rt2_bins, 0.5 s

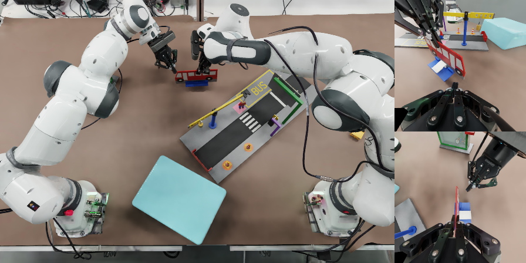R 538 18 139, -5 38 -93, 100 5 -3, 4. L 582 140 79, -53 -49 -69, -67 74 0, 0. Camera -80 21 1045, 34 1 -94, 0 -100 -1

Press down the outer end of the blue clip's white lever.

0 135 85 129 127 129 152 255 128 128 128 128 128 128 254
